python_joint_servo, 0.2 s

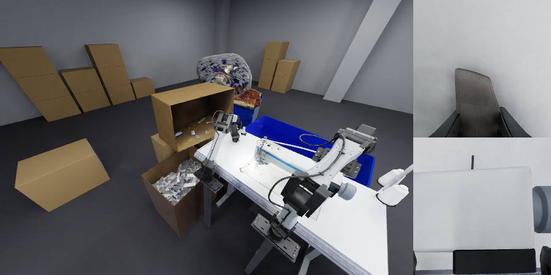R joints -12 77 98 -83 -6 -11, 277 -271 313, 49 0 -87, 1 -100 0, 98. L joints 17 137 112 -58 12 56, 477 346 15, 18 -15 -97, -63 -78 1, 29. Camera -417 -184 792, 56 57 -60, 71 -70 0
right.servo_j([-0.215, 1.337, 1.715, -1.445, -0.103, -0.192])
right.gripper.move(0.098)
left.servo_j([0.305, 2.391, 1.952, -1.008, 0.202, 0.970])
left.gripper.move(0.029)

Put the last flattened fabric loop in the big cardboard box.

left.servo_j([0.308, 2.379, 1.951, -1.019, 0.202, 0.972])
left.gripper.move(0.000)
